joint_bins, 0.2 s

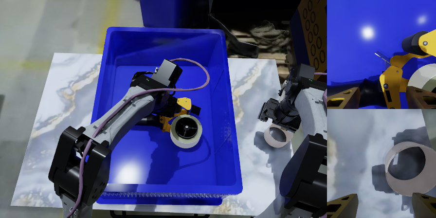R joints -19 108 83 -58 1 7, 358 -354 101, 12 -5 -99, -43 -90 0, 56. L joints -30 115 93 -49 -7 -16, 407 15 113, 35 -7 -93, -23 -97 -1, 48. Camera -1 9 871, 47 -1 -88, 0 -100 1

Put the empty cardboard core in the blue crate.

128 131 132 127 128 128 150 138 108 130 109 128 135 129
